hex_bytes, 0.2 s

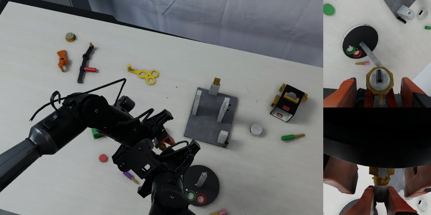R 14 691 205, 2 74 67, 71 -48 51, 13. L -1 684 219, 60 79 -7, 72 -51 47, 49. Camera 895, 0 91 42, 100 0 0

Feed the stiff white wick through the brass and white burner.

7E28038097FC7E0808E5D7F97FE7EE7F67FA801777
